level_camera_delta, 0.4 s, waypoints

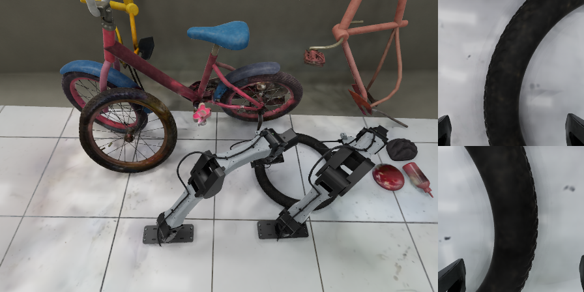R 539 889 464, 4 99 14, 100 -4 1, 86. L 190 860 469, 2 95 30, 98 -8 16, 85. Camera 980, 0 85 53, 100 0 0

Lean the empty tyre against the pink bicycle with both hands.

R493506507506494507501 L496529484489511508501
